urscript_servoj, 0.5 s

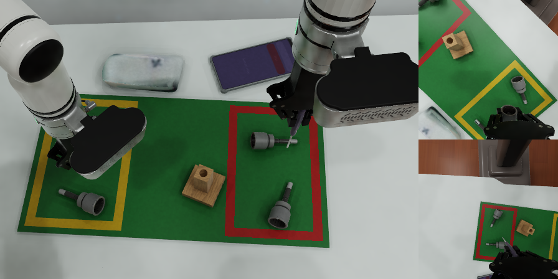R joints 79 76 -127 -70 91 99 231, 366 -141 238, 0 0 -100, -2 100 0, 10. L joints -67 -91 136 60 -71 -78 92, 404 163 92, 8 5 -100, -65 76 -1, 30. Camera 100 -4 763, 42 -4 -91, -9 -100 0
servoj([1.3709, 1.3337, -2.2195, -1.2165, 1.5846, 1.7241, 4.0243]) # right
rq_move(212) # right
servoj([-1.1607, -1.5909, 2.3704, 1.0509, -1.2381, -1.3637, 1.6105]) # left
rq_move(131) # left

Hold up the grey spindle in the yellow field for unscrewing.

servoj([1.3596, 1.3200, -2.2196, -1.2217, 1.5839, 1.7059, 5.0826]) # right
rq_move(255) # right
servoj([-0.9954, -1.4541, 2.2096, 1.2858, -1.3497, -1.3038, 1.4651]) # left
rq_move(255) # left
